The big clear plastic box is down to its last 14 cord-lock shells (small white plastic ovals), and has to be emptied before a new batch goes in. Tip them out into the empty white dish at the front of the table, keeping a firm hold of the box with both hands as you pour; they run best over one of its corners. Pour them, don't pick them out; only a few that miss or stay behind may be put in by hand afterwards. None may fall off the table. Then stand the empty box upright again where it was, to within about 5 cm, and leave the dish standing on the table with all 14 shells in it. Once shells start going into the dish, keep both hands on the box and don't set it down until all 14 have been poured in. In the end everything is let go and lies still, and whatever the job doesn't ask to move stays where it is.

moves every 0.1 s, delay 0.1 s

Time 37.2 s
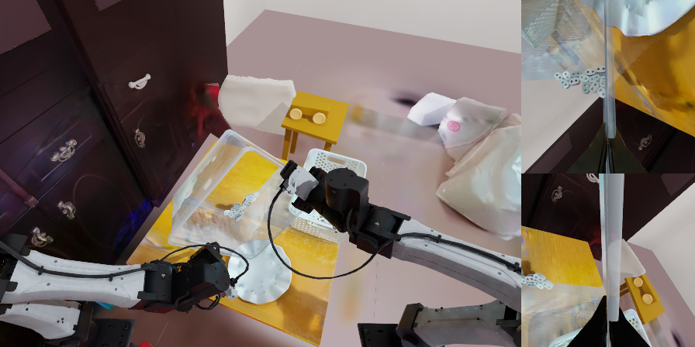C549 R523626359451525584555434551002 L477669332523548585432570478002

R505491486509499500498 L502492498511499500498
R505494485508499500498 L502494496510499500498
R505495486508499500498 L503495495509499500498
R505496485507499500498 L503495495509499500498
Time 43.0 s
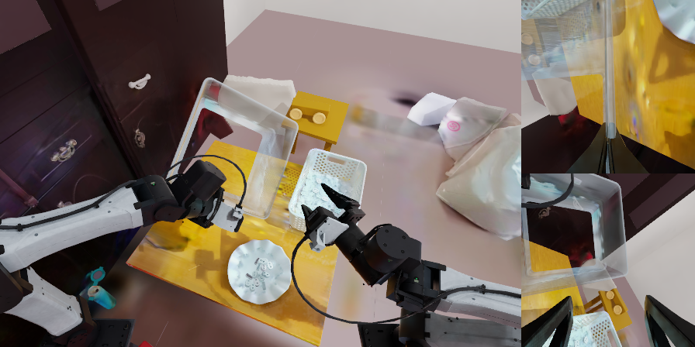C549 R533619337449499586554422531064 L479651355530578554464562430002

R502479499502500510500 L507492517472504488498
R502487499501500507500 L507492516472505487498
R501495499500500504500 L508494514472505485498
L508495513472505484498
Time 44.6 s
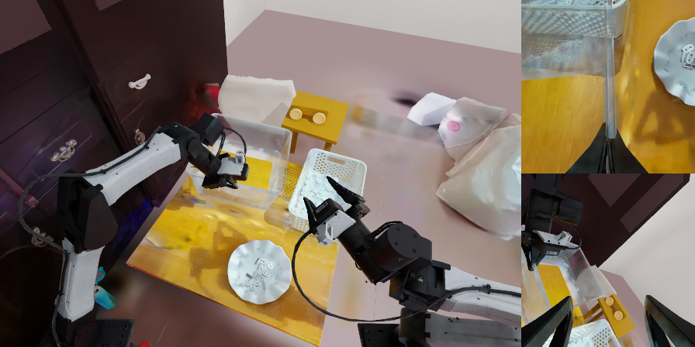C549 R533612337450493586562428530064 L488661374556583502482514403002

L507492504497506488498
L506488504497506488498
L505484503498505488498
L504482503498505488498
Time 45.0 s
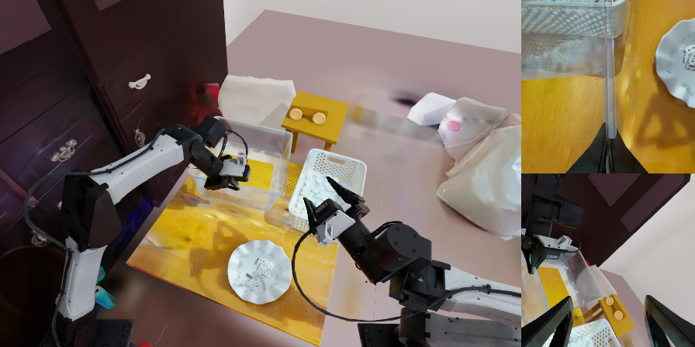C549 R533612337450493586562427530064 L489664375557582500482513403002

L503482503499505489498
L503482502499505489498
L503484501499505490498
L505486498499506491498
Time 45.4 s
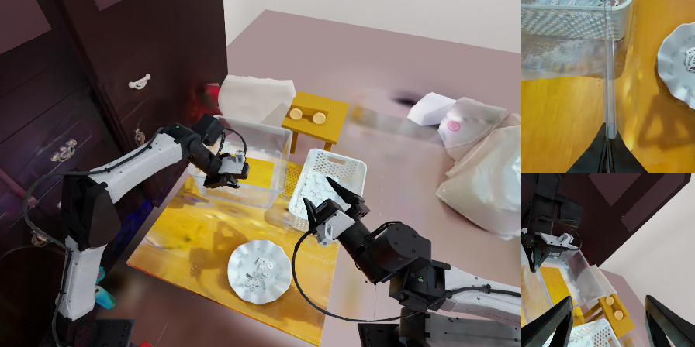C549 R533613337450493586562427530064 L489662376559581500482513402002

L507489494499506493498
L507493492498505494498
L505497493497503496498
L503500494498502498498
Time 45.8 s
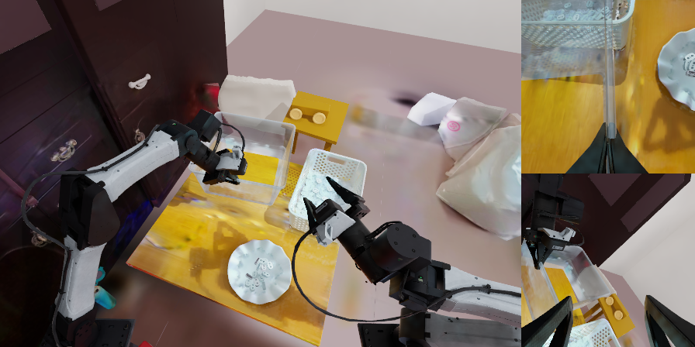C549 R533613337450493586562427530064 L489659377564577499480515403002

L501501496
L500502498
L499503499
L499503499
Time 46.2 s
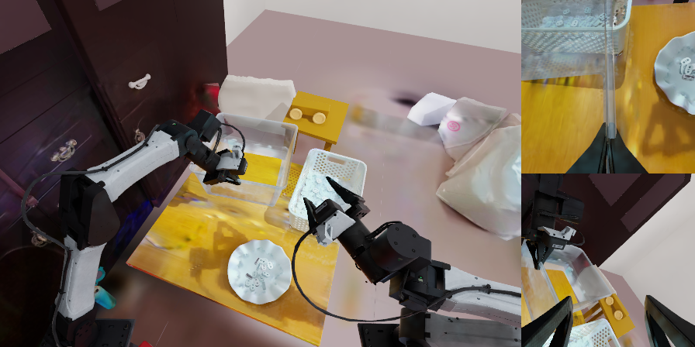C549 R533613337450493586562427530064 L490659376565576497479515403002

L499503499
L499503500
L499502500
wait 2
L498509499
L497517499
L497524498
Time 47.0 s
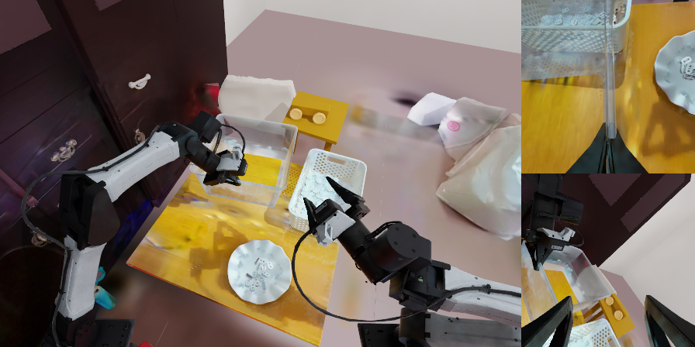C549 R533613337450493586562427530064 L490659376565576497479514403002

L497523499
L499515502503500498498
L499510502504499498498
L497507499
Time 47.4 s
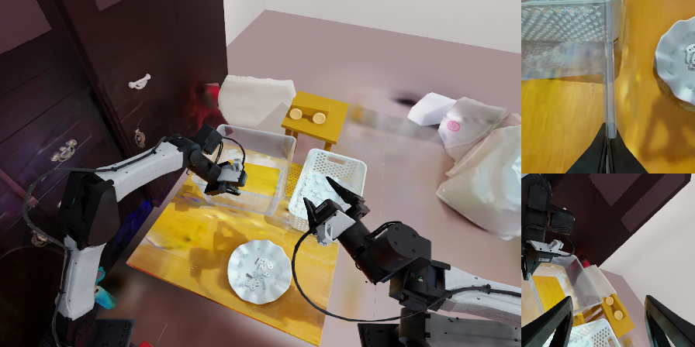C549 R533613337450493586562427530064 L490671375565576496477514404002

L495504497
L495502497498498501498
L495502497497498502498
L495502497497498502540
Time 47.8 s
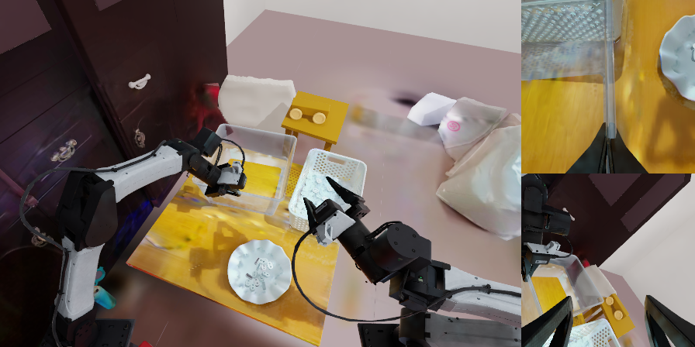C549 R533613337450493586562427530064 L490672375566575497477517404002

L495502497497498502540
L494503495496498503540
L491505492494497504515
L491506491493497505508
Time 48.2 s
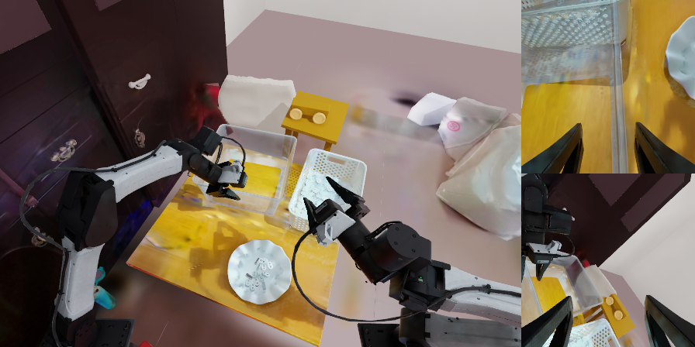C549 R533613337450493586562427530064 L491671377568574500477521405050

L491506491493497505500
L492505493494498504500
L494503495496498503500
L494491498498499502500
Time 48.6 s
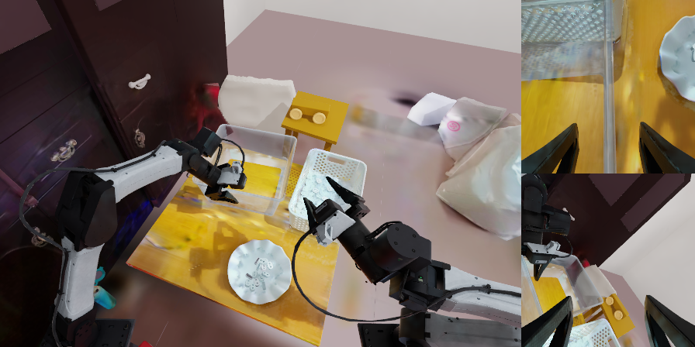C549 R533613337450493586562427530064 L490672375566575497478516404054

L493478500
L489462502
L487447505
L484445504
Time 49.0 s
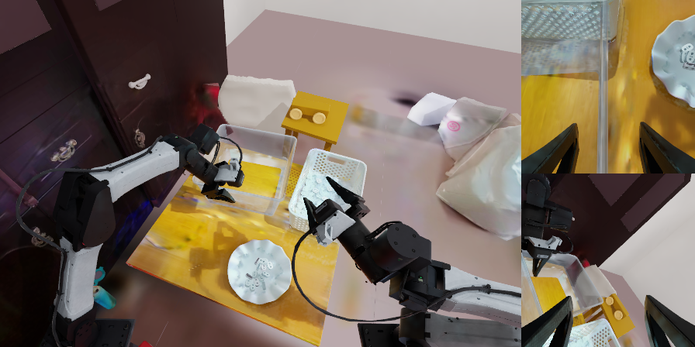C549 R533613337450493586562427530064 L487667374564576496479512403054

L483452501
L487473497
L493490495
L499500495498503501500
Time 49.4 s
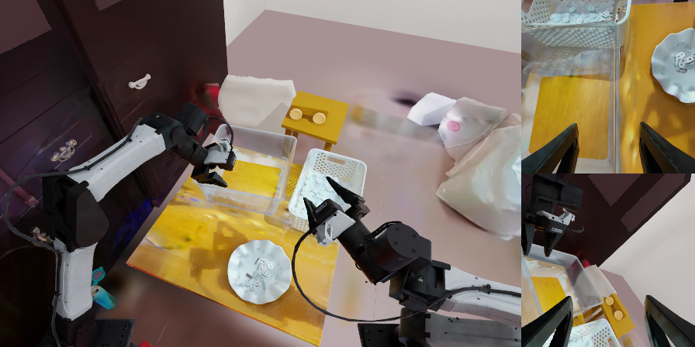C549 R533613337450493586562427530064 L482653376565576499481515403054

L502500498
L504499500
L505499502502502498500
L504501502501502498500
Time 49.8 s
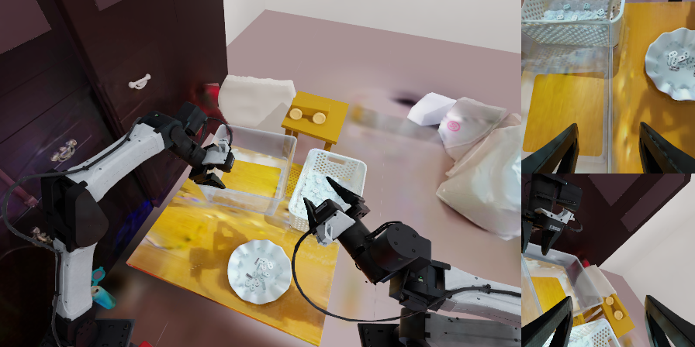C549 R533613337450493586562427530064 L481652375564577497480513403054

L504502502
L504502502
L503503503
L502504503
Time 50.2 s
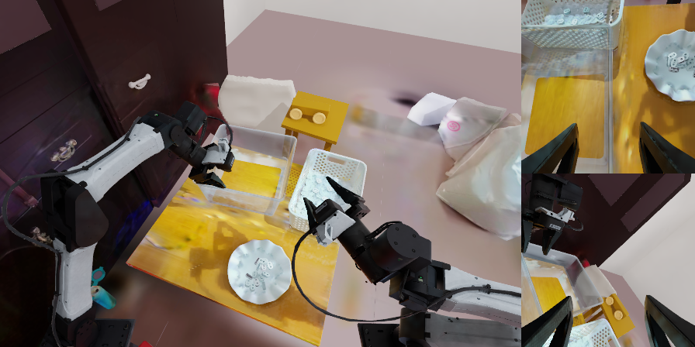C549 R533613337450493586562427530064 L482652374565576497479514403054

L502505502
L501505502
L501504501
L500502500
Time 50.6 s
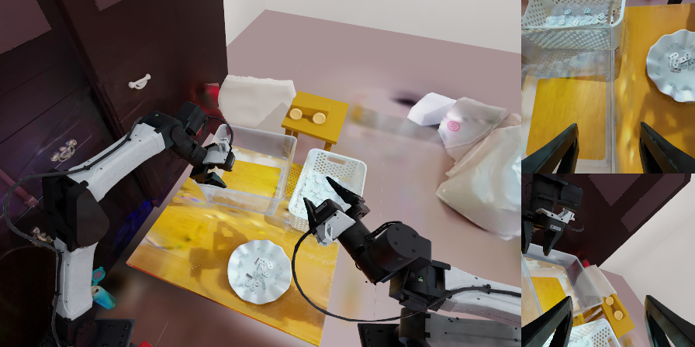C549 R533613337450493586562427530064 L482652375565576497479514403054

hold
hold
hold
hold
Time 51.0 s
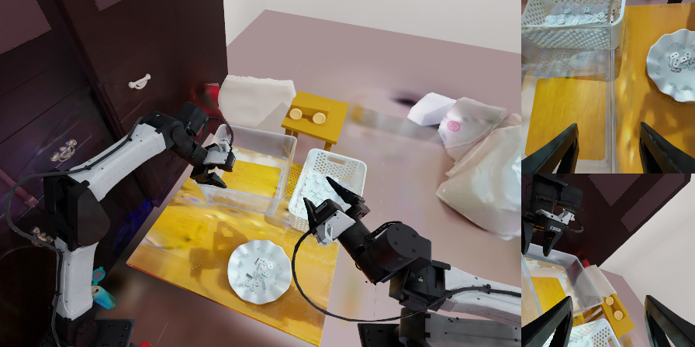C549 R533613337450493586562427530064 L482653375565576497479514403054

hold
hold
hold
hold
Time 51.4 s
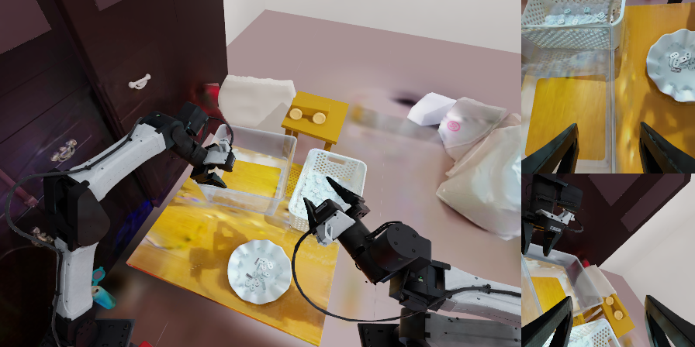C549 R533613337450493586562427530064 L482653375565576497479514403054

hold
hold
hold
hold
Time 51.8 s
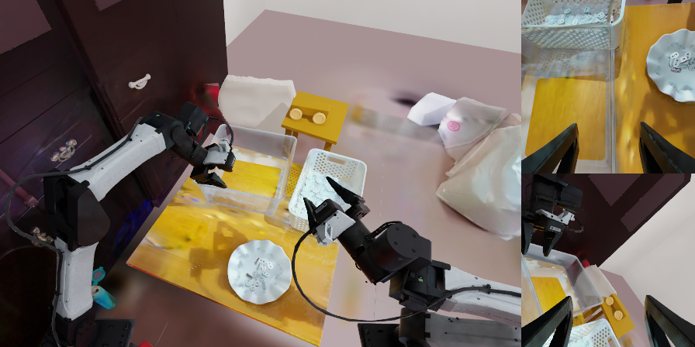C549 R533613337450493586562427530064 L482653375565576497479514403054

done
